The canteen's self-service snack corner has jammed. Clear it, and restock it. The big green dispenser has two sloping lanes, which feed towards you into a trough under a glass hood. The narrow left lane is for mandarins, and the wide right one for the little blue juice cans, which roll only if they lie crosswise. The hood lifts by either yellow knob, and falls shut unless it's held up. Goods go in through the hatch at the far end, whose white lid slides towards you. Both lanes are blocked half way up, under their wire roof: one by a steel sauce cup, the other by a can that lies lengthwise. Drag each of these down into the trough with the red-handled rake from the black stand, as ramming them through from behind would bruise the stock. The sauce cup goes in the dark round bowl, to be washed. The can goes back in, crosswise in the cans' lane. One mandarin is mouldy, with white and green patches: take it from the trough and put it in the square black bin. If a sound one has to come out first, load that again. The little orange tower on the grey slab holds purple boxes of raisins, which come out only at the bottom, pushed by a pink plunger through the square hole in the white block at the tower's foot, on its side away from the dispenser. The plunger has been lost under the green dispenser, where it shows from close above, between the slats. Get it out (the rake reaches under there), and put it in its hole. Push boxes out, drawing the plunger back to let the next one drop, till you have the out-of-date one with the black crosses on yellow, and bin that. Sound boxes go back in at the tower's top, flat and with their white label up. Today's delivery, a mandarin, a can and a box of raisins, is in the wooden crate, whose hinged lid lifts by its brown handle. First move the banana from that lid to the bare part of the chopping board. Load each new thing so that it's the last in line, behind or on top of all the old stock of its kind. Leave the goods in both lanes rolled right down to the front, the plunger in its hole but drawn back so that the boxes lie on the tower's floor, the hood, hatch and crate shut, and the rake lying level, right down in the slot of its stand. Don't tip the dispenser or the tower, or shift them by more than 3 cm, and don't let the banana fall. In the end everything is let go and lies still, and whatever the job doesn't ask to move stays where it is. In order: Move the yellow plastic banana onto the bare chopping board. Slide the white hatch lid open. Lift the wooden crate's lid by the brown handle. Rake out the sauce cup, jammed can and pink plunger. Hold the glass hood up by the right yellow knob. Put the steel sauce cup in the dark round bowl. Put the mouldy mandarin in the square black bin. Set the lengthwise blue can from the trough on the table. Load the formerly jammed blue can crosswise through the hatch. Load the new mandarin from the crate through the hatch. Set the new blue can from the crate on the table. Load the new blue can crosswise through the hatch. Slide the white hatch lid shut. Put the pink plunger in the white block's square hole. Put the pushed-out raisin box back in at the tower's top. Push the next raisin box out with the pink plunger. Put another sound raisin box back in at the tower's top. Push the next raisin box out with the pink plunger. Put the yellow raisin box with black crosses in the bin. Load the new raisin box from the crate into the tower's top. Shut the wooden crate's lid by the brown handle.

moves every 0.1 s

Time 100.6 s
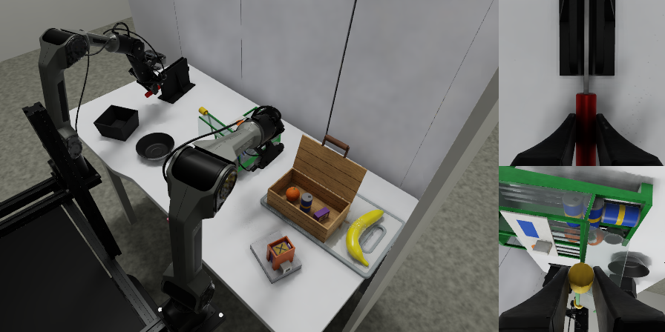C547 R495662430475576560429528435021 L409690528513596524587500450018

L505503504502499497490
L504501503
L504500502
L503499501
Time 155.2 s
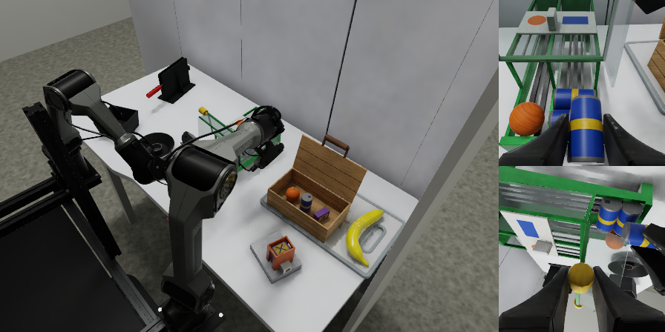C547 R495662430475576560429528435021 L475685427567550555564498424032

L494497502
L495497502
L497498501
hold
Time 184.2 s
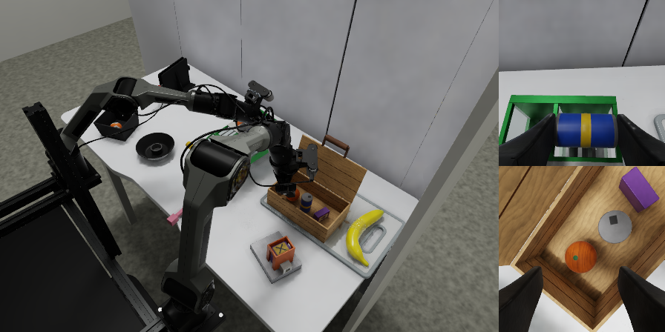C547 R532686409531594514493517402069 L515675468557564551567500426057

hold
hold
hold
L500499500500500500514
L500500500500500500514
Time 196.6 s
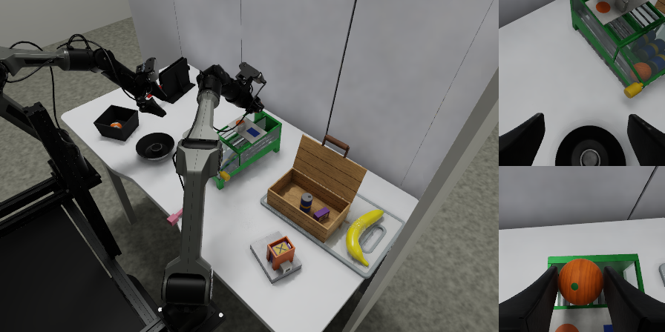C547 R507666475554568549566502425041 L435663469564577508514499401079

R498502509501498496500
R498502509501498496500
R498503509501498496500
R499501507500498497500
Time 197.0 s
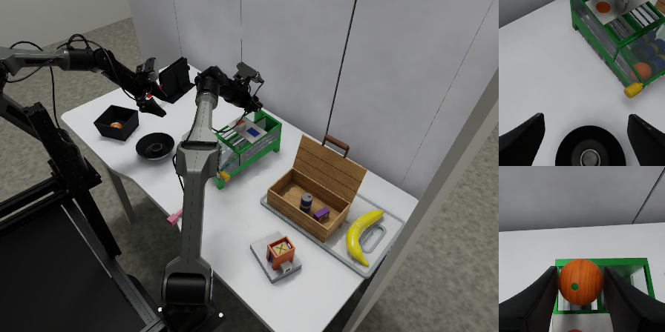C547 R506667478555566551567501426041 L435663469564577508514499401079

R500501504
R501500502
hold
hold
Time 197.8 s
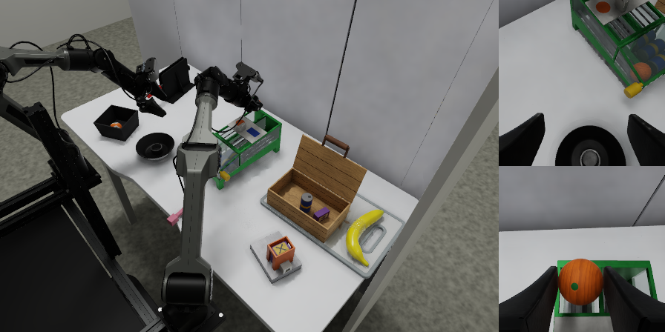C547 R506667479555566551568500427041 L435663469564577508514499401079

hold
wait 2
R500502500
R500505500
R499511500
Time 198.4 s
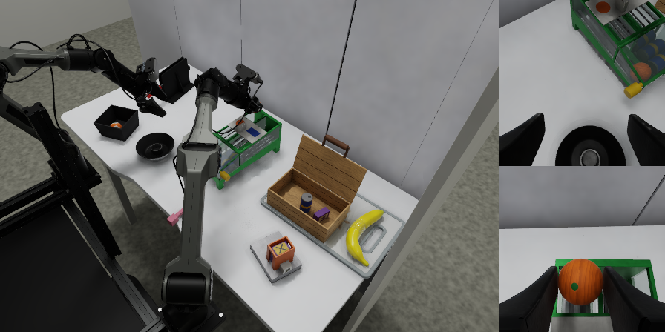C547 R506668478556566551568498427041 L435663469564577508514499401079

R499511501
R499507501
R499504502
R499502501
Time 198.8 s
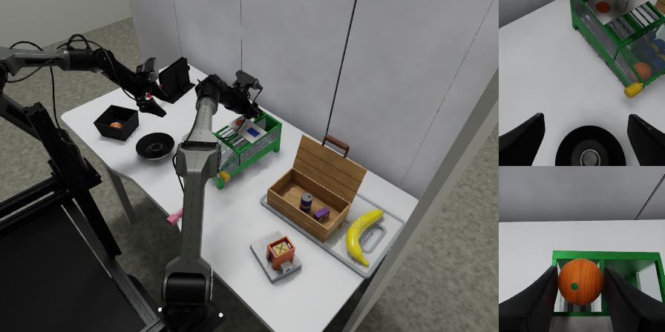C547 R506674478556566550568497427041 L435663469564577508514499401079

R499502501
R499502501
R499501501
R499501501
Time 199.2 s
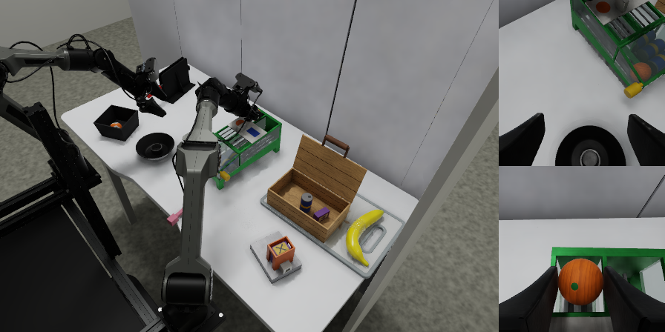C547 R506676478556566550568498427041 L435663469564577508514499401079

hold
R499497500
R499496500
R500495500
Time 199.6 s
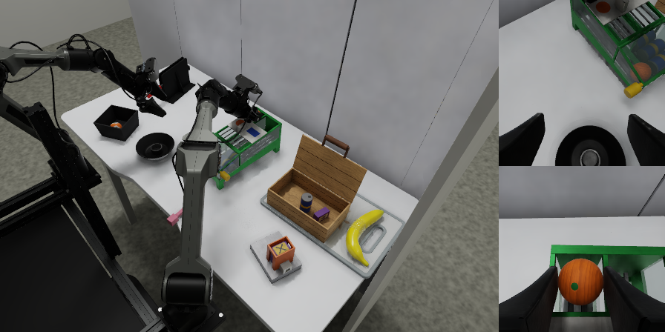C547 R506677478556566550568498427041 L435663469564577508514499401079

R500494500
R499494500
R500494500
R500495500
R499495500
R499495500
R500495500
R500494500
R500494500
R499494500
R500495500
R500495500
R500494500
R500494500
R500494500
R500494500
R499494500
R500495501
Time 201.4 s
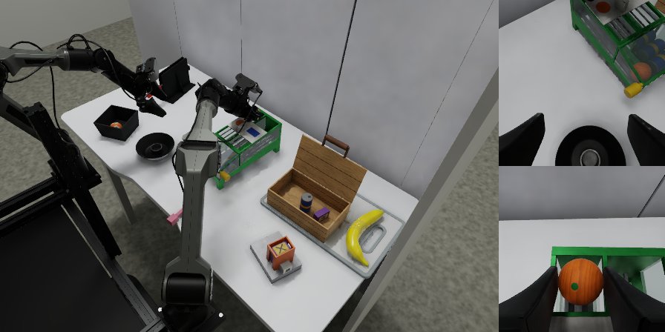C547 R506676478556565551568498427041 L435663469564577508514499401079

R500498501
hold
hold
R500499500501500501514
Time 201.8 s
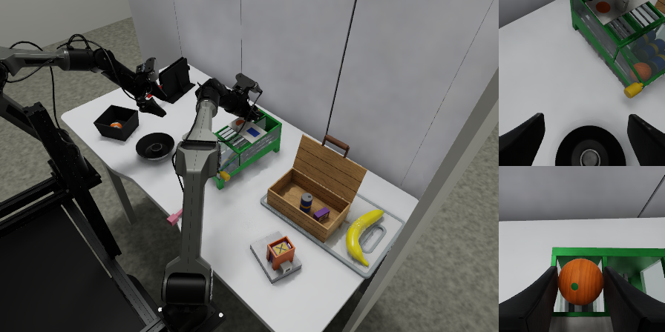C547 R506676478556565551568499427043 L435663469564577508514499401079

R500499500501500501512
R500499500501500500507
hold
hold
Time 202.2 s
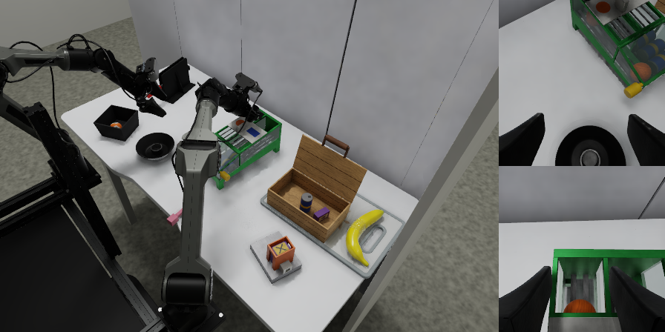C547 R506676479556565552568499427052 L435663469564577508514499401079

hold
R496493496
R493485493
R490474486498499501506
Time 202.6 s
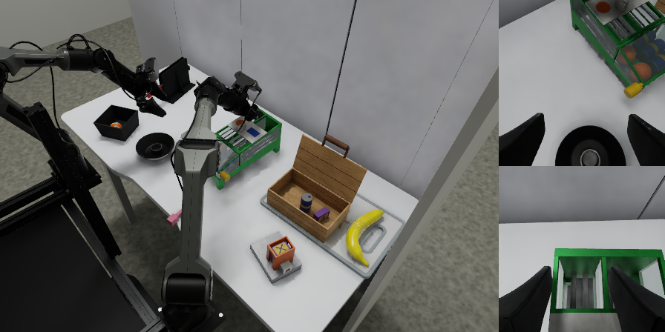C547 R505673478555565552569500427053 L435663469564577508514499401079

R488468479496497502506
R497479469493493504513
R504493464490489506511
R512506461491488508507
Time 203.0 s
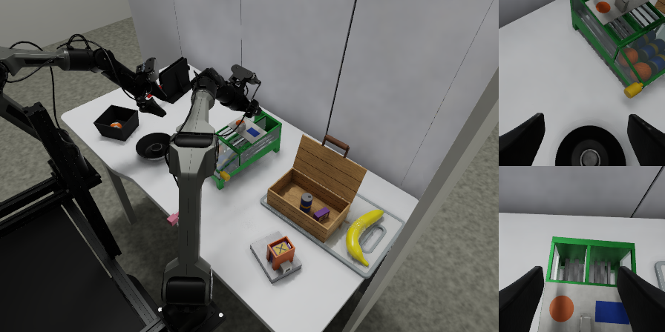C547 R503665468548570553575498434068 L435663469564577508514499401079

R517512460493488509500
R514510470496491508500
R513508471499492507500
R512507469500491507500
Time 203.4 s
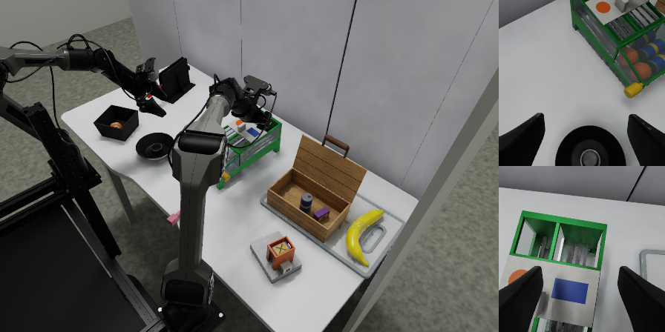C547 R509667456537576553581502441069 L435663469564577508514499401079

R511507469501492507500
R513507467503494506500
R515507465504496506500
R516507465505497505500
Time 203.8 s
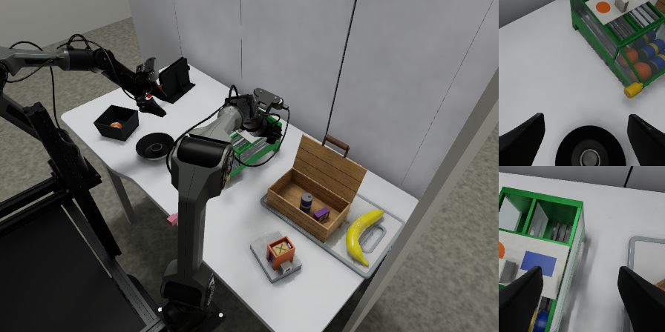C547 R513669445529577556584508446069 L435663469564577508514499401079

R516507465506498504500
R517508464507500503500
R517509464508501502500
R512506475506501501500
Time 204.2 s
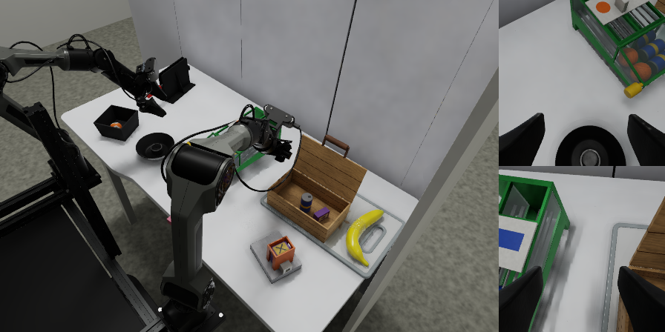C547 R519672431525574562584515448069 L435663469564577508514499401079

R513506476505503499500
R515507472505505498500
R518510465506506497500
R515508473505505498500
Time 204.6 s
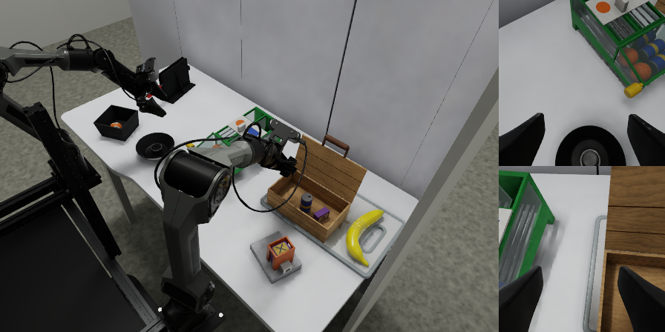C547 R523675421529571564582516445069 L435663469564577508514499401079

R516509473504506497500
R518510471503507495500
R519513465502508494500
R516510473502507495500
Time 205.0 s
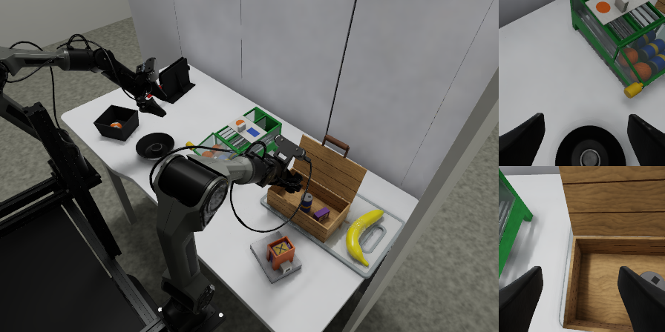C547 R528678411537567564579514440069 L435663469564577508514499401079

R515511474500507494500
R515511475499507494500
R515512474498508494500
R514511477498508495500
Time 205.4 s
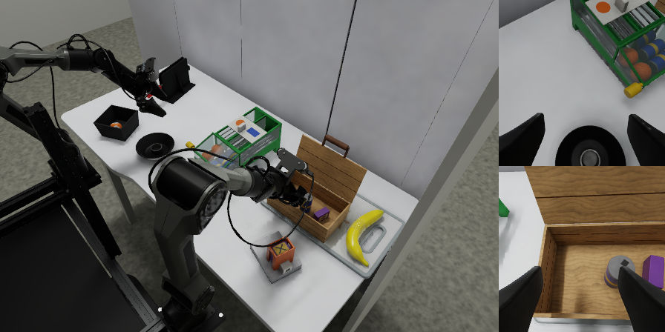C547 R531682404545565561576509435069 L435663469564577508514499401079

R512509480498507496500
R509506486499505497500
R507505488499504498500
R507505490499504498500
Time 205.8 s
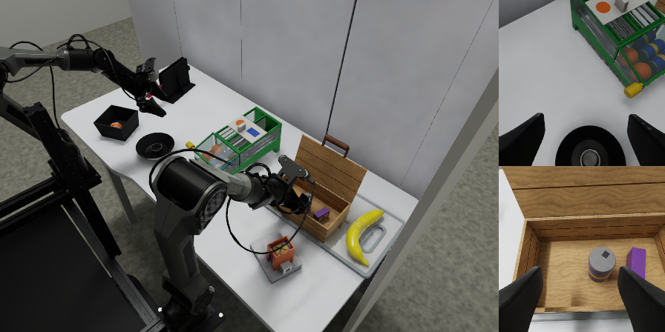C547 R533684400550565558573505432069 L435663469564577508514499401079

R506506490498503498500
R506506490498503498500
R506507489498504499500
R506507489498504499500
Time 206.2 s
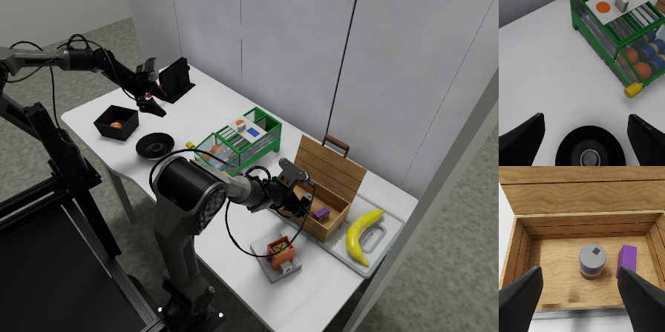C547 R535685397552564556572502431069 L435663469564577508514499401080

R505507491498503499500
R504506494
R503505496
R502505496
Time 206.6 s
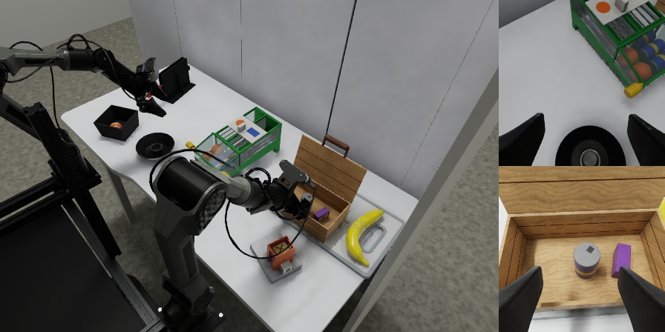C547 R535685396554564555571501430069 L435663469564577508514499401080

R502505496
R502505496
R502505497
R502505497
R502505497
R502505497
R502505497
R502505497
R502505497
R502505497
R505507499499502501495
R509510501499502501495
R514514506498502500490
R518516512499502500490
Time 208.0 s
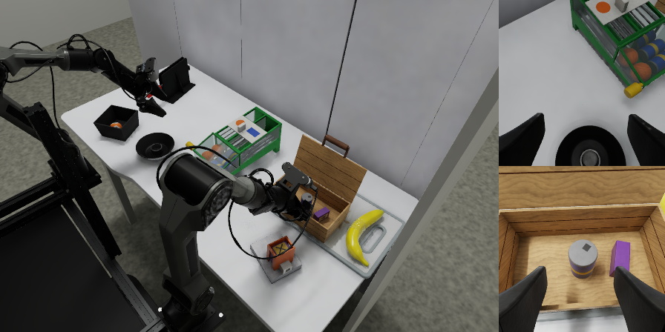C547 R537688397554565553570500429059 L435663469564577508514499401080

R519515514500502500490
R518515514500502500491
R514511511501501500494
R511509508
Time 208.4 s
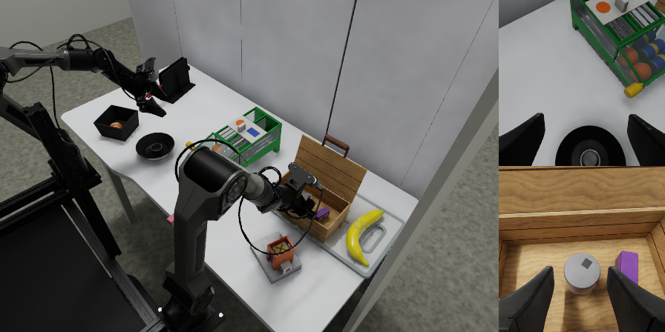C547 R542692401554565553570500428048 L435663469564577508514499401080

R507505504
R505503502
R503503501500501500495
R503502501500501500495
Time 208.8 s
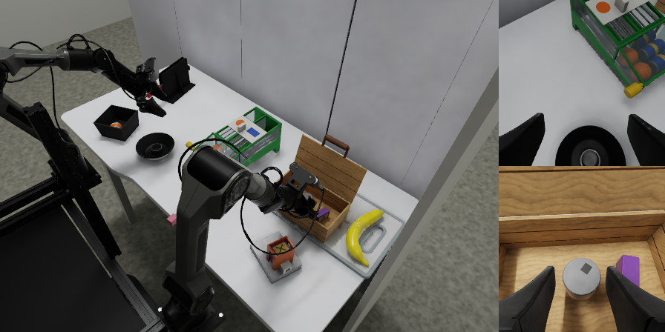C547 R542693401555565553570500429046 L435663469564577508514499401080

R503502501500501500490
R503502501500501500490
R503502501500501500490
R503502501500501500490
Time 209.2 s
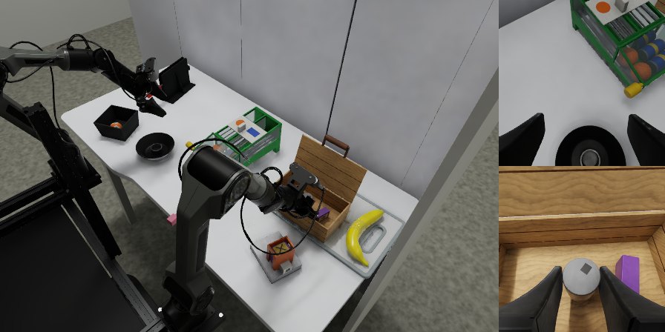C547 R543693401555565553570500429032 L435663469564577508514499401080

R503502500500502500490
R503502500500502500490
R503502500500501500495
R502502501500500500495
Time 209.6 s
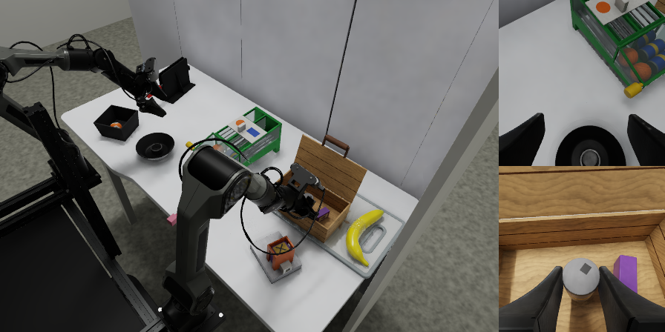C547 R543693401556564553569500427032 L435663469564577508514499401080

R502497501500500501495
R502491501500500501505
R501478501500499500500
R501466500502499500500
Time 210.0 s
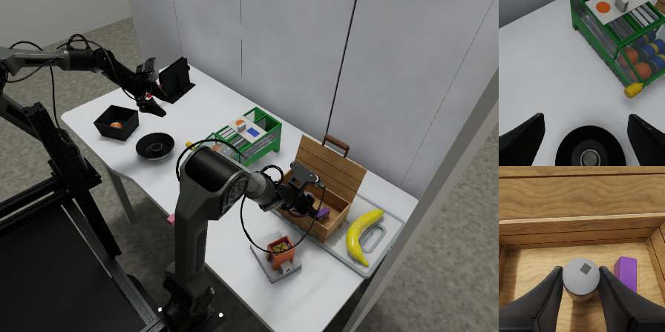C547 R543690401554565553570500428032 L435663469564577508514499401080

R502458501503499499500
R501458501504498499500
R500467501503498499500
R500475501503498500500
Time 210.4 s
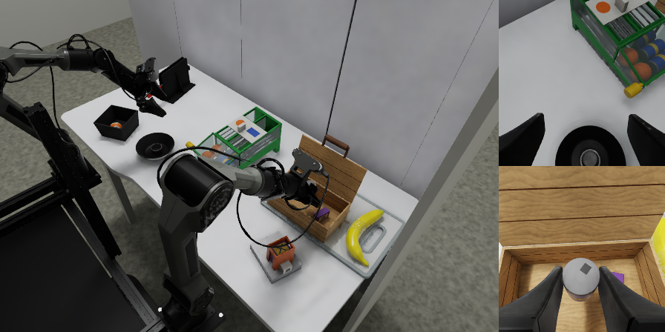C547 R543679401554563556571501429032 L435663469564577508514499401080

R500485501
R500491502
R500494502
R500494502
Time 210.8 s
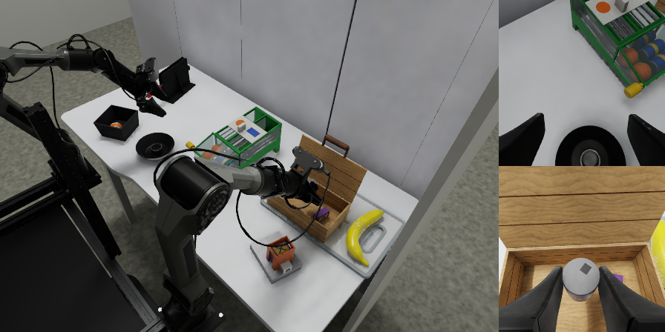C547 R543677401554563556572502430032 L435663469564577508514499401080

R501494502
R501494502
R500494502
R501494502
R501494502
R501494502
R501494502
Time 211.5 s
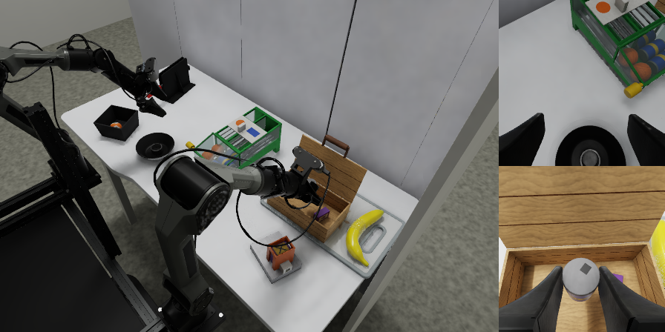C547 R543677401554563556571502430032 L435663469564577508514499401080

R501494502
R500495501
R500496501
hold
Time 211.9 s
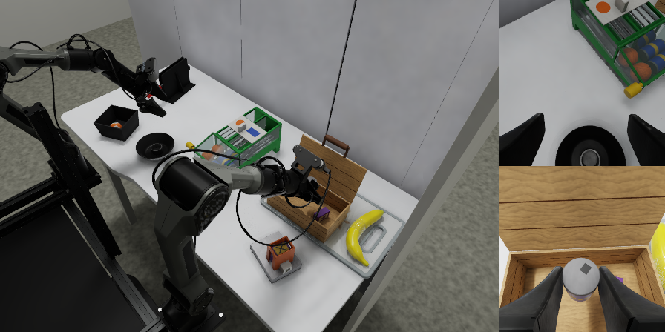C547 R543676401554562557572502430032 L435663469564577508514499401080

hold
hold
R495498499502501502500
R490495499504501505500
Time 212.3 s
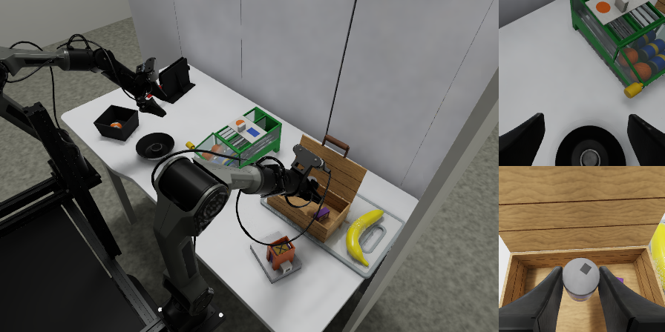C547 R543675401554562558572503430032 L435663469564577508514499401080

R479493497507502512500
R469494495509502517500
R462497493509503522500
R459500492508503524500
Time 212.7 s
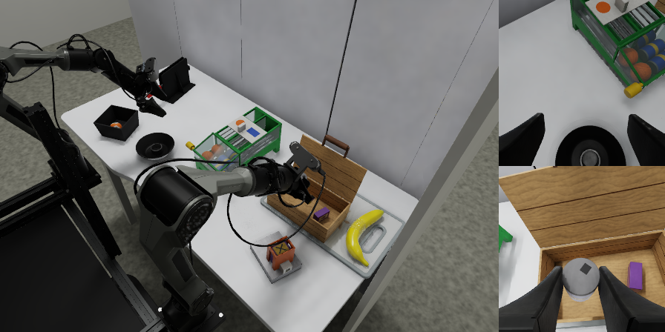C547 R534671401544563564568523430032 L435663469564577508514499401080

R459502492507503525500
R458504491505502525500
R459506491503502525500
R458508492502503526500
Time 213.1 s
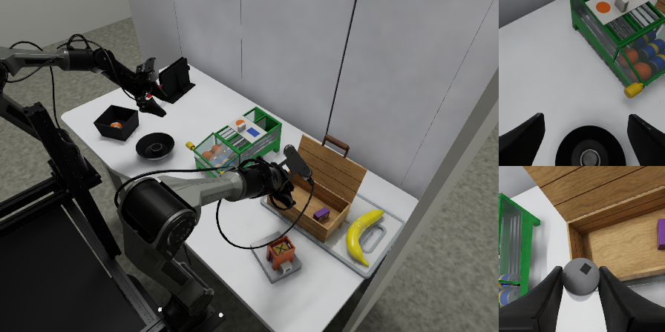C547 R523669399531568567559542431032 L435663469564577508514499401080

R459510492499503526500
R459512491497503526500
R461513491495502526500
R461514491494502526500
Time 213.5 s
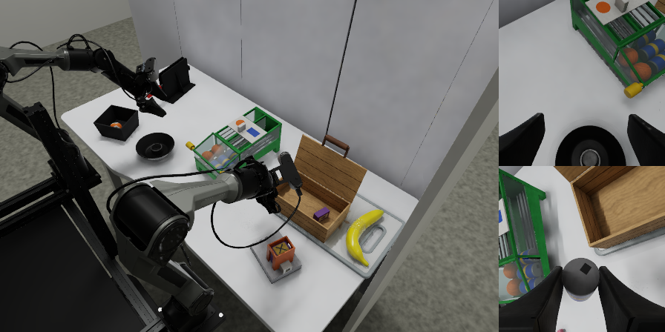C547 R512671397514574565541556428032 L435663469564577508514499401080

R462514492492502525500
R463514493491502524500
R465515494489501523500
R466517494488500523500
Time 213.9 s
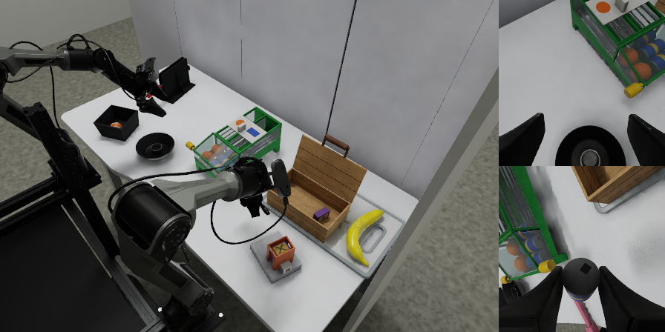C547 R500674394493581558523558422032 L435663469564577508514499401080

R467518494486500523500
R468519493485500523500
R469519492484500522500
R469519492483500522500
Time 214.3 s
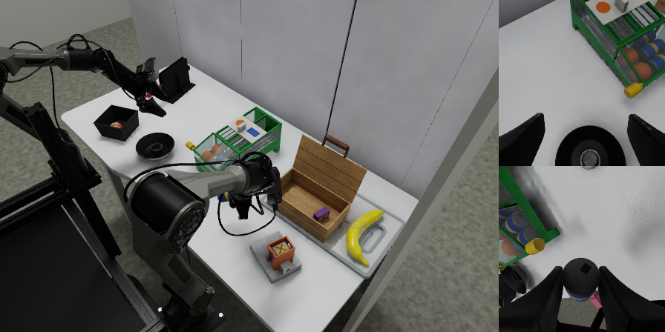C547 R491678393475585547509550414032 L435663469564577508514499401080

R469519492481499521500
R470519492481499520500
R471519491480498519500
R472519491479498519500
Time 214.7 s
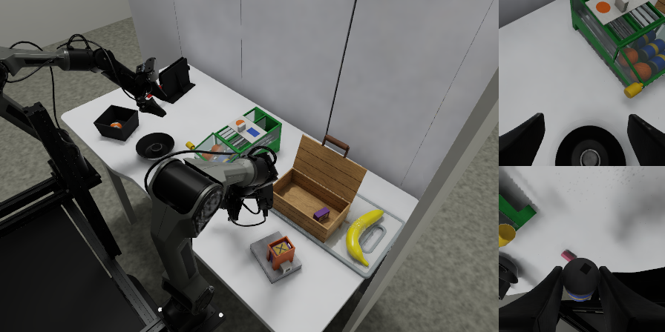C547 R484683392460585533501537407032 L435663469564577508514499401080

R473519491478498518500
R474519490478497517500
R476522490478497516500
R479526490479496515500
